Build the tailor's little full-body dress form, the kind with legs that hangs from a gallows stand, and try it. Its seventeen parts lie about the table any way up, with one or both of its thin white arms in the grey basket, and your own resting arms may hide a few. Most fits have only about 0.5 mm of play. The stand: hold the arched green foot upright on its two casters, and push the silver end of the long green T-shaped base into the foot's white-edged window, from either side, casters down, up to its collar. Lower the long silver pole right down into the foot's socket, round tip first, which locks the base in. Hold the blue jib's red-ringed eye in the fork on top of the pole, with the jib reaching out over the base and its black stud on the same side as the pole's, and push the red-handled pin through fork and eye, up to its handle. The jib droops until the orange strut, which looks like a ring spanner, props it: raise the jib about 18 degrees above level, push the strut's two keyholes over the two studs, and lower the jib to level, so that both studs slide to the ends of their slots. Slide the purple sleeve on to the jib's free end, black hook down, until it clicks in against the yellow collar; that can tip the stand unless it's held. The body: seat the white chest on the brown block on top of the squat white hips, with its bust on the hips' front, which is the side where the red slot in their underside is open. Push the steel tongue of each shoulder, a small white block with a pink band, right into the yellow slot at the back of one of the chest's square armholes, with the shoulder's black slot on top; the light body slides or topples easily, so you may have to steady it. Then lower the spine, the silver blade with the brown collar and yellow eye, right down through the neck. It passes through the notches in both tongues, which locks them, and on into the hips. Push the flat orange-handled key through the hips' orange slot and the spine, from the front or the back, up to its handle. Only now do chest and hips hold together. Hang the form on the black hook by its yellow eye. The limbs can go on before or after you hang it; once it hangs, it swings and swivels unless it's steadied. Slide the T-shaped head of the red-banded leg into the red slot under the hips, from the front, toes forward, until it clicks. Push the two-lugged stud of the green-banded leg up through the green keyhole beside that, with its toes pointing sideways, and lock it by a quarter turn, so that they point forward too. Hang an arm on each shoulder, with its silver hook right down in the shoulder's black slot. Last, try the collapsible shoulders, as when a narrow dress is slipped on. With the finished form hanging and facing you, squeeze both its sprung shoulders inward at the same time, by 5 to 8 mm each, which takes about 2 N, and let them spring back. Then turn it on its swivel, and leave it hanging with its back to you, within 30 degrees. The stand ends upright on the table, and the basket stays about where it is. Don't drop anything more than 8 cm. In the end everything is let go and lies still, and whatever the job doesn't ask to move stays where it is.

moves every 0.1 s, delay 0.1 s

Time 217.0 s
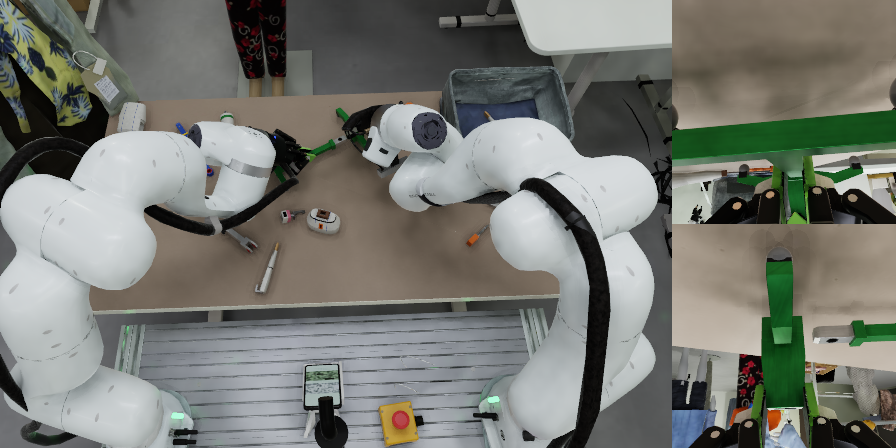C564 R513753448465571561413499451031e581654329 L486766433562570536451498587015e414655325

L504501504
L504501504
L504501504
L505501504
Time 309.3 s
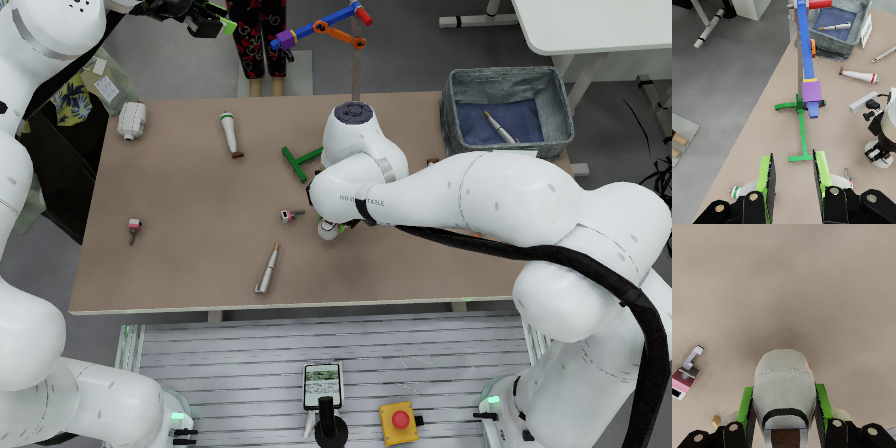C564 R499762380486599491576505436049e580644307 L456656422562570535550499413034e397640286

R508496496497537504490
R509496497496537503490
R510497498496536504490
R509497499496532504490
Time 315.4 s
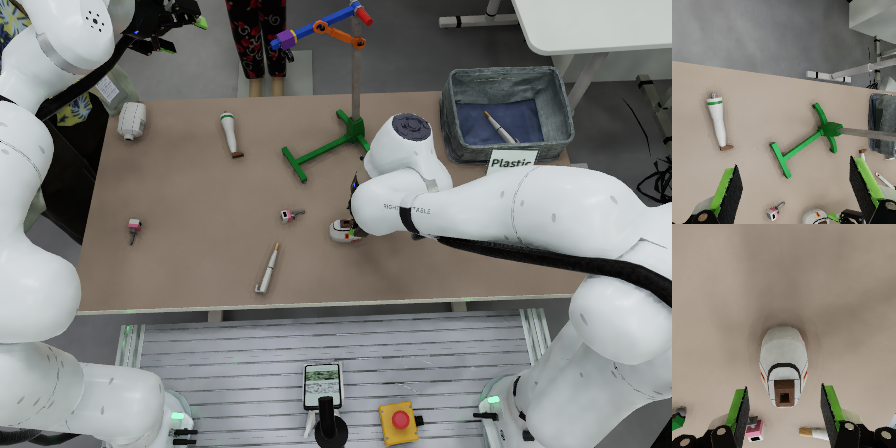C564 R509759380474597499503500400062e593640300 L429689448542579544578444528085e397642299

L467536517484465489500
L467536515485465489500
L466535515486464489500
L466536512487464488500
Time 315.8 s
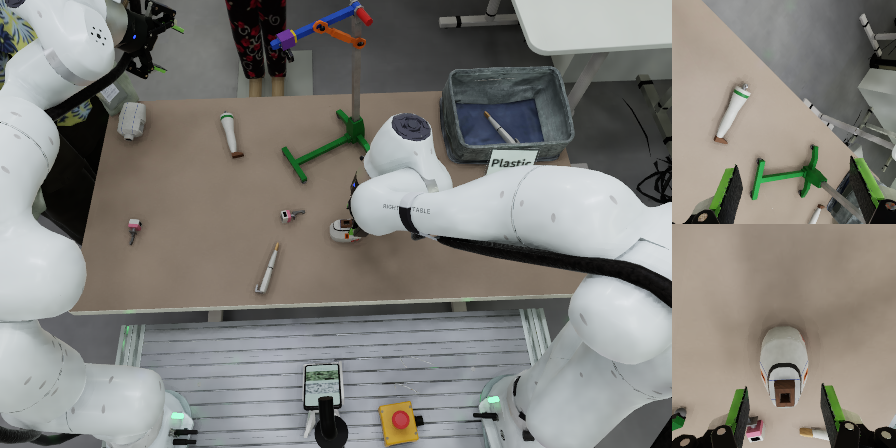C564 R509759380474597499503500400062e593640300 L414704455532583546537445574085e396644306

L466536510487464488500
L465535509488463488500
L466536508489463489500
L466536505490463488500
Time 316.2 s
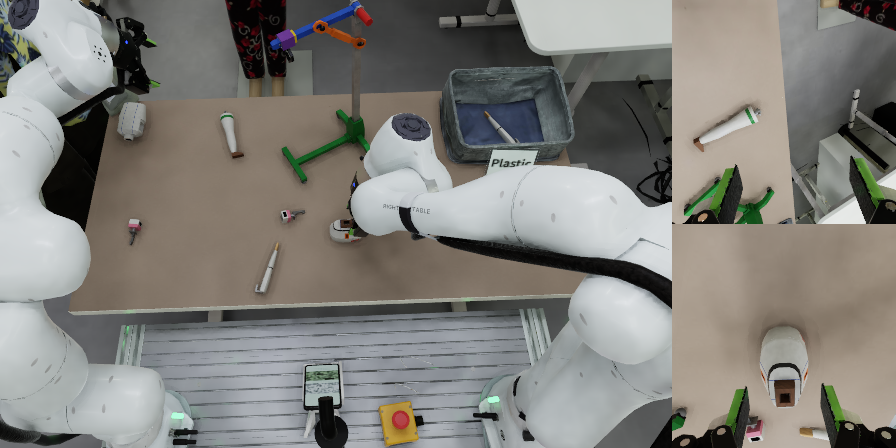C564 R509759380474597499503500400062e593640300 L399720459523586545479459589085e395646311

L465536504491463488500
L465535503492463488500
L466535501492463488500
L467535499493462488500
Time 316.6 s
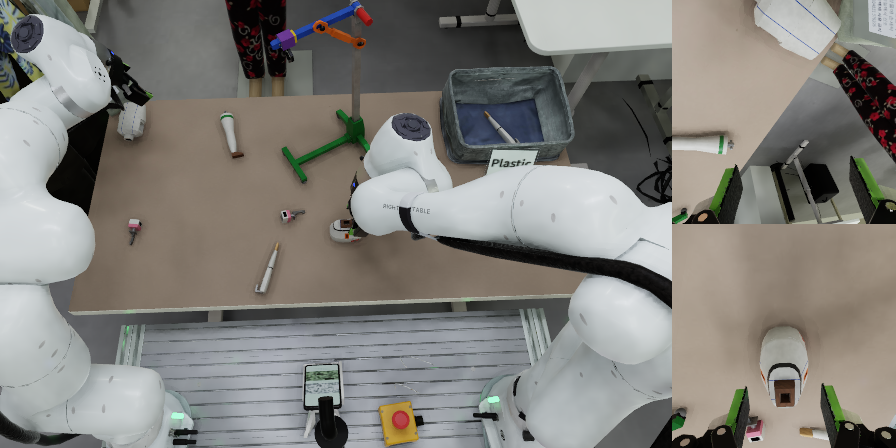C564 R509759380474597499503500400062e593640300 L383735460514588545427479565085e394648317

L466534498494462488500
L471530497496468490500
L475526497497472491500
L482518497498479493500
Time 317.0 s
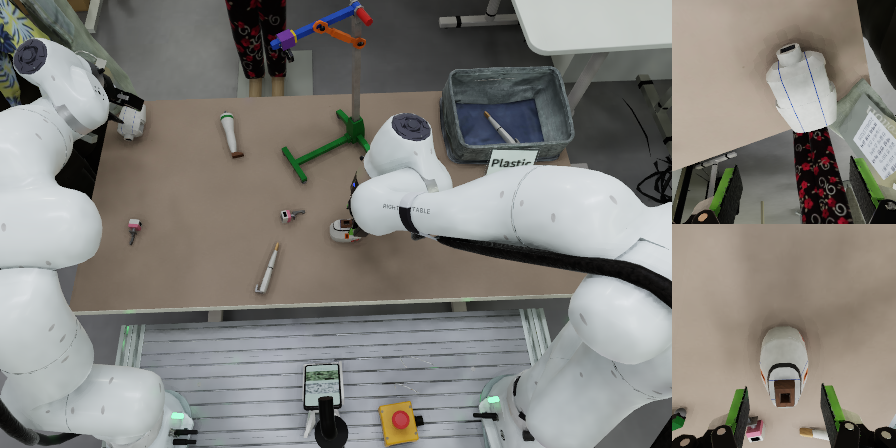C564 R509759380474597499503500400062e593640300 L369748458507590544402497520085e394651322

L488513497499486496500
L495505499500493497500
L498502499
hold
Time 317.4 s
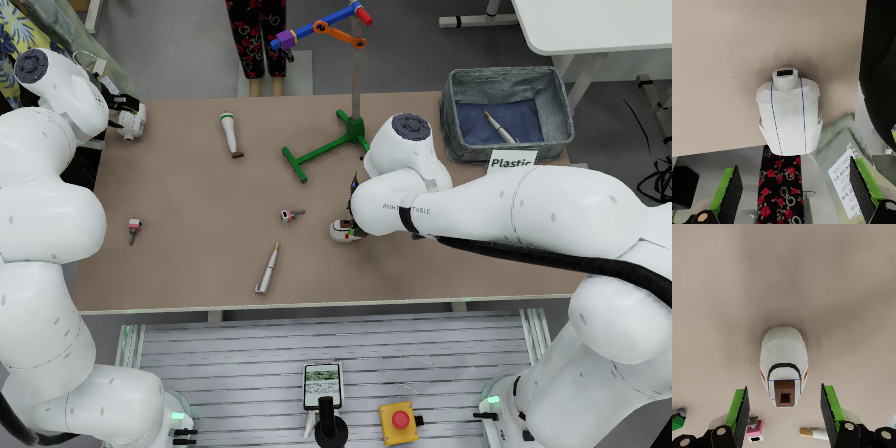C564 R509759380474597499503500400062e593640300 L366752458505590543400501508085e395652324

hold
hold
hold
hold
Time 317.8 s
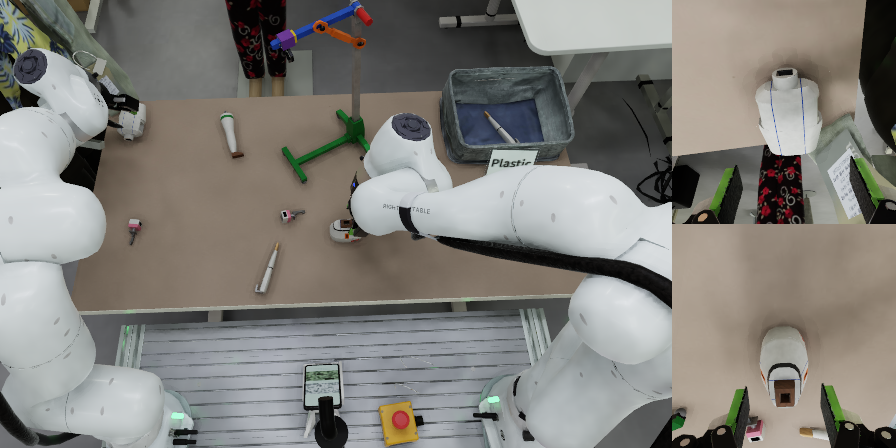C564 R509759380474597499503500400062e593640300 L366752457505590544400502508085e395652324

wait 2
L501509504501500501500
L502519509
L503527513
L502525515501500500500
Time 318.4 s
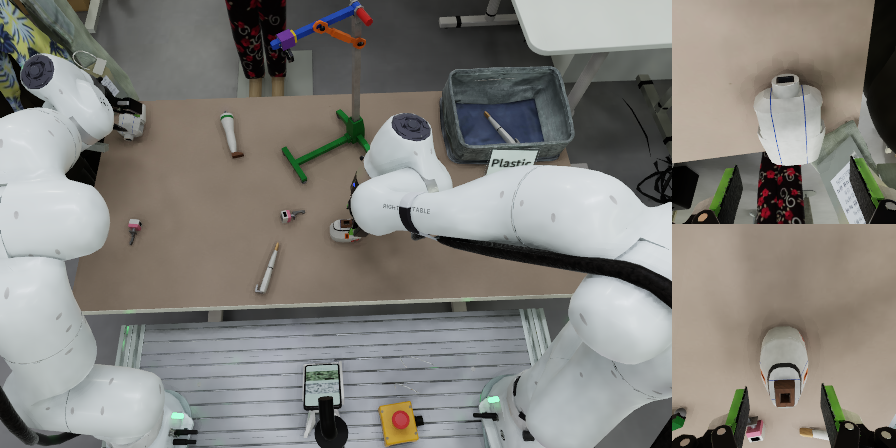C564 R509759380474597499503500400062e593640300 L367759460504590544400501508085e395655328

L501520514
L501520511
L501516510
L501511508
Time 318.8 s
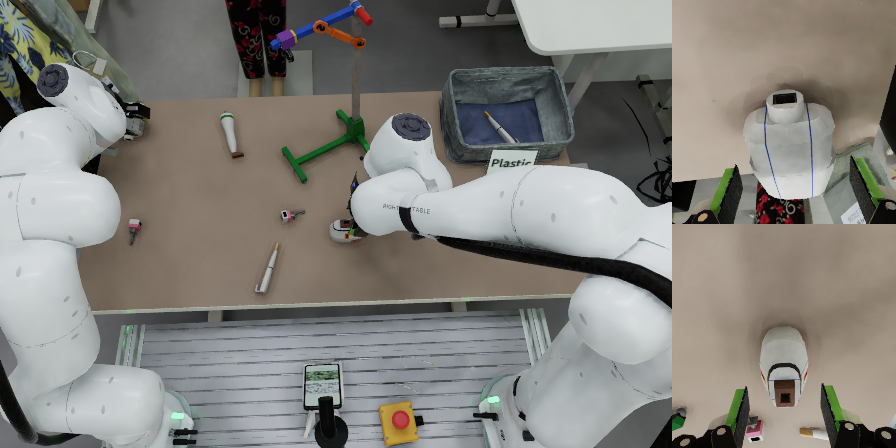C564 R509759380474597499503500400062e593640300 L367768464504589545400501508085e395660334

L500504505
hold
L500499501500500500460
L501499500500500500460
